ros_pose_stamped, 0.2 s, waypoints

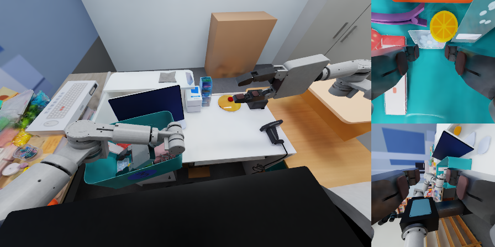R 428 -278 424, 7 98 -20, -2 -20 -98, 83. L 318 347 26, -10 79 -61, -99 -14 -2, 83. Base. Head -9 54. Camera 62 -10 751, 58 -8 -81, -14 -99 0
right_pose: {position: {x: 0.4278, y: -0.2780, z: 0.4237}, orientation: {x: -0.775, y: 0.028, z: -0.020, w: 0.631}}
right_gripper: {position: 0.0832}
left_pose: {position: {x: 0.3183, y: 0.3474, z: 0.0255}, orientation: {x: -0.679, y: 0.587, z: 0.326, w: 0.296}}
left_gripper: {position: 0.0829}
base: {forward: 0.0000, left: 0.0000, turn_left: 0.000}
head: {pan: -0.149, tilt: 0.948}

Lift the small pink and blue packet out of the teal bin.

right_pose: {position: {x: 0.4277, y: -0.2779, z: 0.4244}, orientation: {x: -0.777, y: 0.027, z: -0.019, w: 0.629}}
left_pose: {position: {x: 0.3183, y: 0.3474, z: 0.0256}, orientation: {x: -0.681, y: 0.586, z: 0.326, w: 0.295}}
left_gripper: {position: 0.0824}
base: {forward: 0.0000, left: 0.0000, turn_left: 0.001}
head: {pan: -0.149, tilt: 0.944}
